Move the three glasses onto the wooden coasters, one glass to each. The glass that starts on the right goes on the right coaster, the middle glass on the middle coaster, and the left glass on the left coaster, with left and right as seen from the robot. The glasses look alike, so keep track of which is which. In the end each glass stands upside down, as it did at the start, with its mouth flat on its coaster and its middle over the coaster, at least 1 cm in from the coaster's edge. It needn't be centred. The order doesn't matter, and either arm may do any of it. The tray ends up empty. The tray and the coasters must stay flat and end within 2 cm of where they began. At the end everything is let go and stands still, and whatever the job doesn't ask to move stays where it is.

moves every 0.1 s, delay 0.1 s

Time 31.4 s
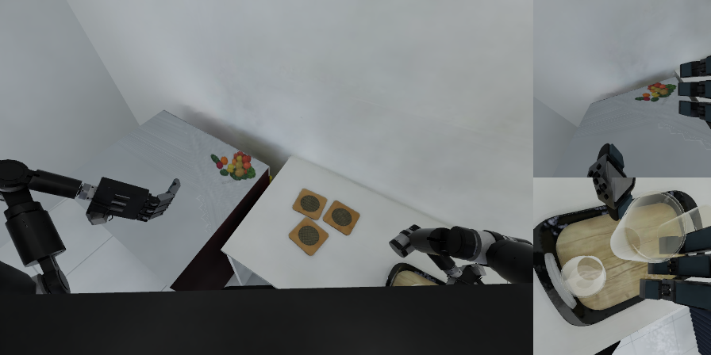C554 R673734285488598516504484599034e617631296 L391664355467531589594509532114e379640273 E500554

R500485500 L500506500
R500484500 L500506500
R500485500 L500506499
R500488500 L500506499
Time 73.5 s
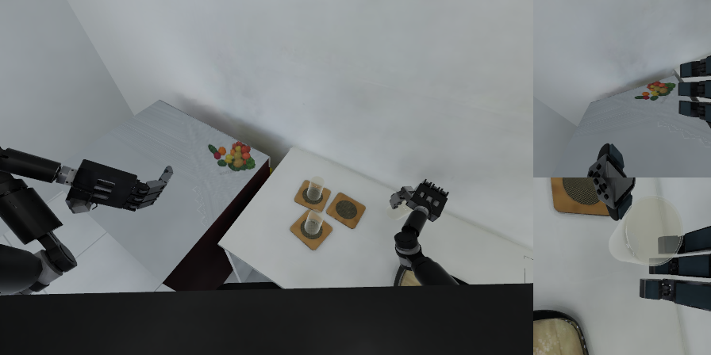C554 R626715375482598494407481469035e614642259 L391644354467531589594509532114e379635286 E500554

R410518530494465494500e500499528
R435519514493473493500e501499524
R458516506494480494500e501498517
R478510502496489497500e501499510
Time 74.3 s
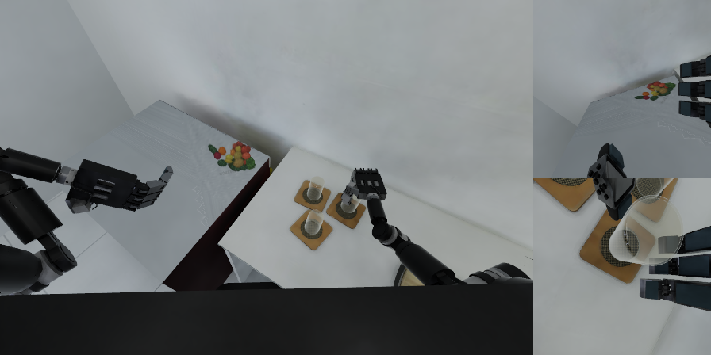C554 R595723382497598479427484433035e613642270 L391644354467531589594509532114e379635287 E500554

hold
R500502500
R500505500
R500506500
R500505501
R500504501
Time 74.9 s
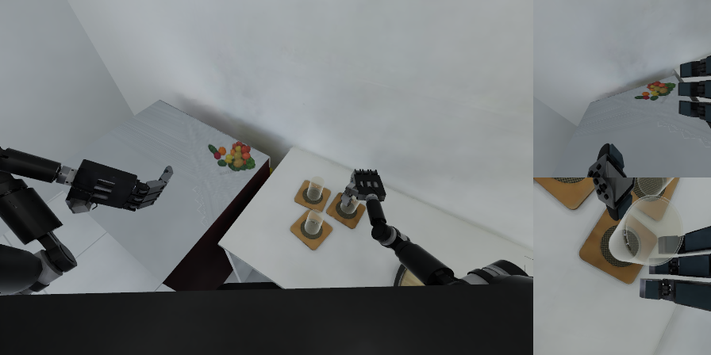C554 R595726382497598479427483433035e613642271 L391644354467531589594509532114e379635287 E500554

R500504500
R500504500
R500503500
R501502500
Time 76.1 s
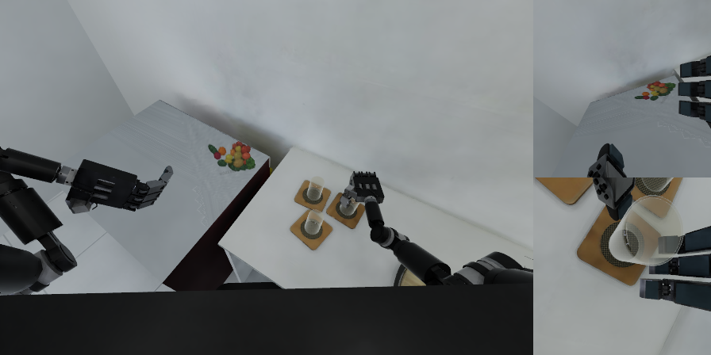C554 R595729382498598479427484433035e612641274 L391644354467531589594509532114e379635287 E500554

R500502500
R500502500
R500502500
R500502500
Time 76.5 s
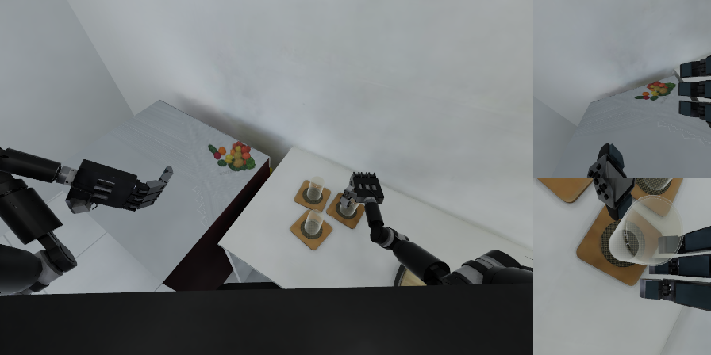C554 R595730382498598479427484433035e612641275 L391644354467531589594509532114e379635287 E500554

hold
hold
hold
hold
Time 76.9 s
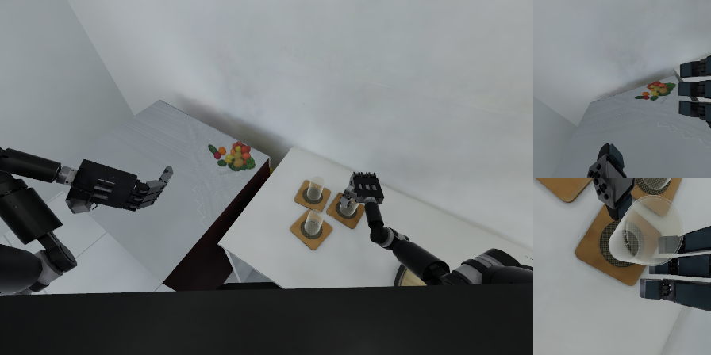C554 R595730383497598479427484433035e612641275 L391644354467531589594509532114e379635287 E500554

R500499500500500500540
R500499500500500500540
R500500500500500500521
R500500500500500500508
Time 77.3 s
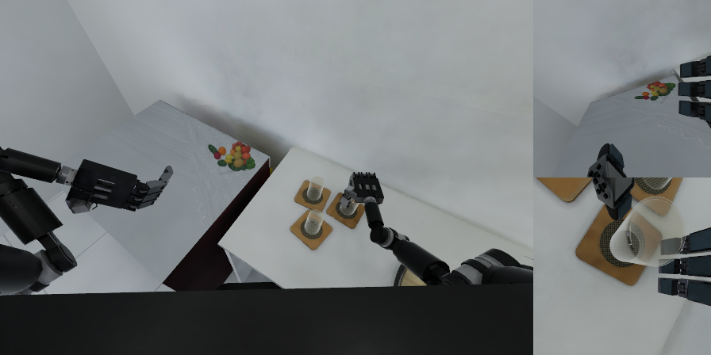C554 R595731383498598479427484433079e612641275 L391644354467531589594509532114e379635287 E500554

hold
hold
hold
hold
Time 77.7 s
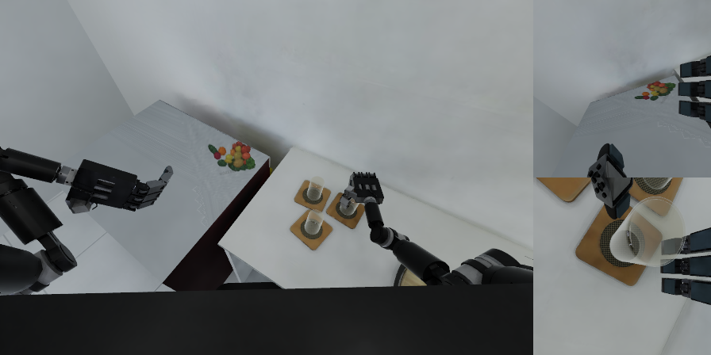C554 R595731383498598479427484433081e612641275 L391644354467531589594509532114e379635287 E500554

hold
R500494498500500500534
R500488496500500500534
R499487495500500501511
R499488495
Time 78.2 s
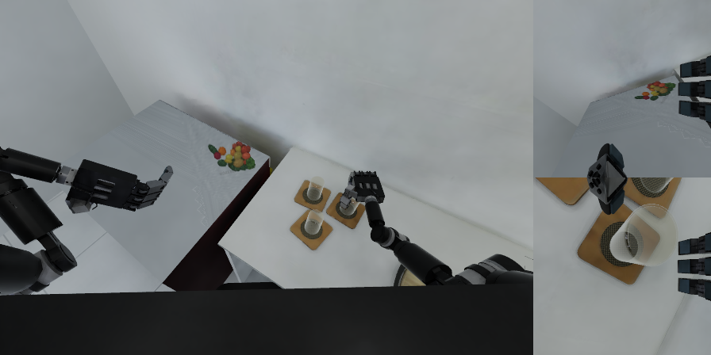C554 R595727382498598479428484433114e613642272 L391644354467531589594509532114e379635287 E500554

R499487496
R499487496
R500487497
R500487498
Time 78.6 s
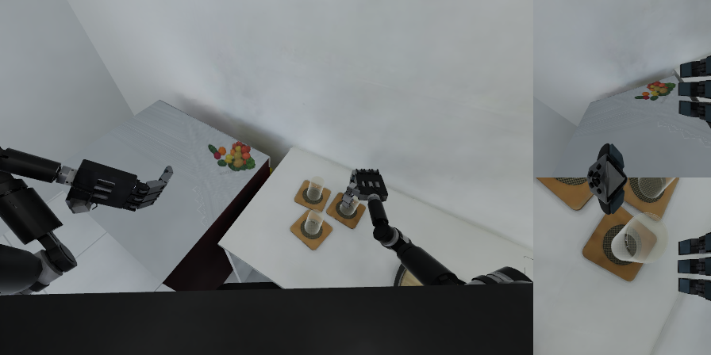C554 R595721381498598479427484433114e614642267 L391644354467531589594509532114e379635287 E500554

R500487499
R499487499
R499486500
R499486499
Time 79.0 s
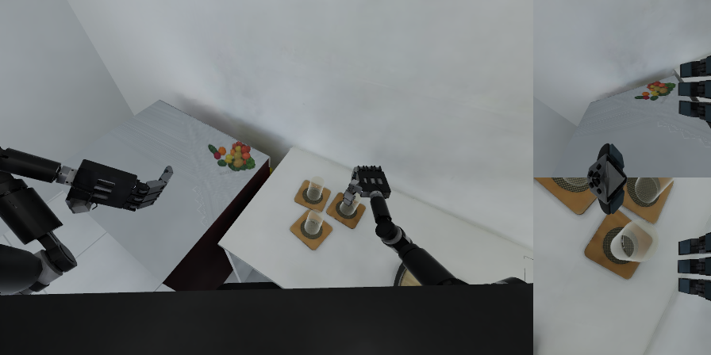C554 R595715381498598479427484433114e613642263 L391644354467531589594509532114e379635287 E500554

R500486499
R499487499
R499487500
R499486500
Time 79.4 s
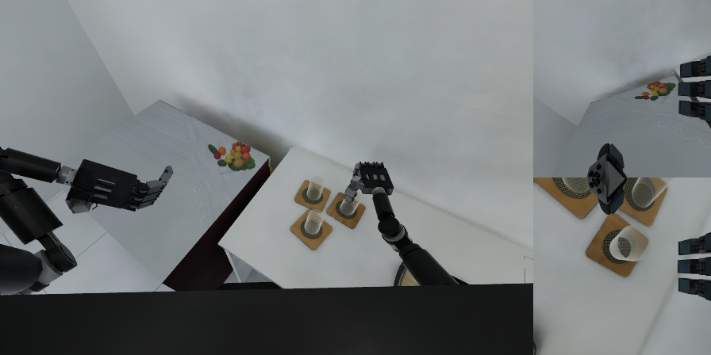C554 R595710381498598479427484433114e611642260 L391644354467531589594509532114e379635287 E500554

R499486500
R499491499
R499497499
hold
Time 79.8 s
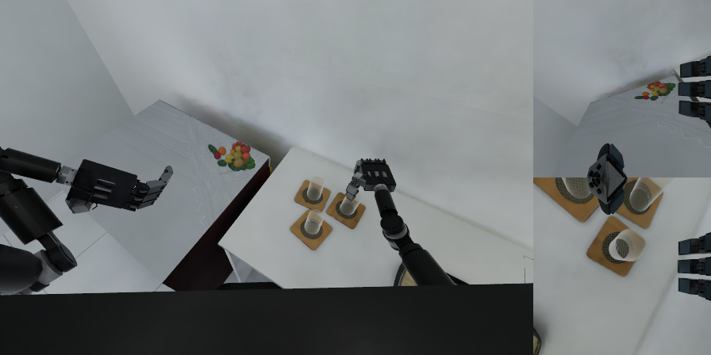C554 R595706381498598479427484433114e608642258 L391644354467531589594509532114e379635287 E500554

hold
hold
hold
hold
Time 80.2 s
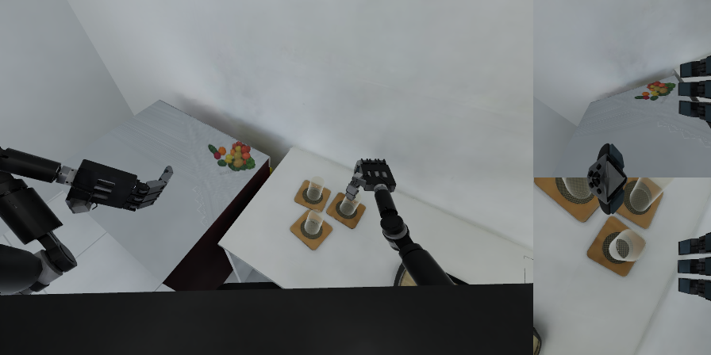C554 R595706380497598479427484433114e608642258 L391644354467531589594509532114e379635287 E500554

hold
hold
hold
hold
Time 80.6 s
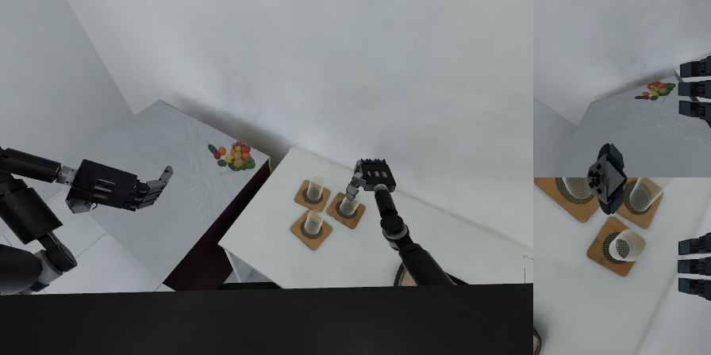C554 R595706380497598479427484433114e608642258 L391644354467531589594509532114e379635287 E500554

hold
hold
hold
hold
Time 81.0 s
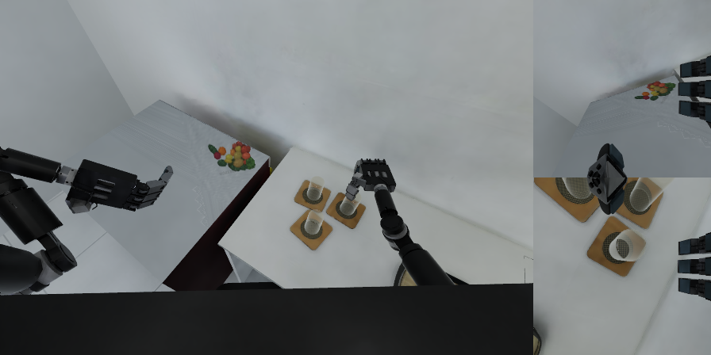C554 R595706380497598479427484433114e608642258 L391644354467531589594509532114e379635287 E500554

done
